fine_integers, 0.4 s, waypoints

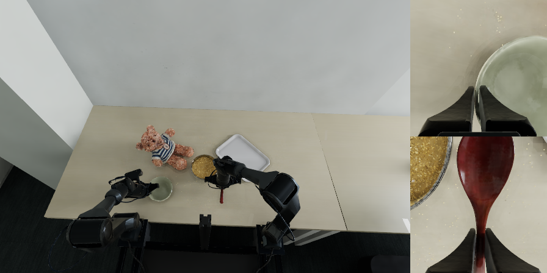R 198 -90 64, -2 -2 -100, -2 -100 2, 9. L 158 263 48, 26 -18 -95, 26 -93 25, 5. Camera -179 -21 1050, 56 2 -83, 5 -100 1
19836,-9010,6447,31172,-266,-263,864,15797,26283,4751,28691,4252,3388,487

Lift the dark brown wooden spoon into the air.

20212,-8808,6921,31298,-320,-74,0,15490,26241,4542,28787,4127,2967,0
